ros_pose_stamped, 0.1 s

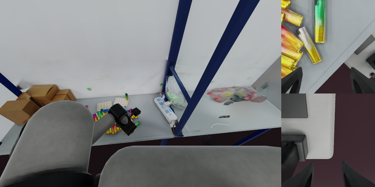R 67 -198 -167, -1 0 -100, 1 -100 0, 38. L 373 139 91, 15 -15 -98, -70 -71 0, 64. Base. Camera 64 62 717, 70 1 -72, 0 -100 0
right_pose: {position: {x: 0.0666, y: -0.1984, z: -0.1675}, orientation: {x: 1.000, y: 0.003, z: -0.004, w: 0.002}}
right_gripper: {position: 0.0384}
left_pose: {position: {x: 0.3734, y: 0.1385, z: 0.0907}, orientation: {x: 0.920, y: -0.376, z: 0.098, w: 0.039}}
left_gripper: {position: 0.0638}
base: {forward: 0.0000, left: 0.0000, turn_left: 0.000}

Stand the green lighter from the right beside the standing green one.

right_pose: {position: {x: 0.0663, y: -0.1984, z: -0.1675}, orientation: {x: 1.000, y: 0.003, z: -0.005, w: 0.002}}
right_gripper: {position: 0.0379}
left_pose: {position: {x: 0.3737, y: 0.1386, z: 0.0908}, orientation: {x: 0.921, y: -0.376, z: 0.099, w: 0.038}}
base: {forward: 0.0088, left: -0.0047, turn_left: -0.001}
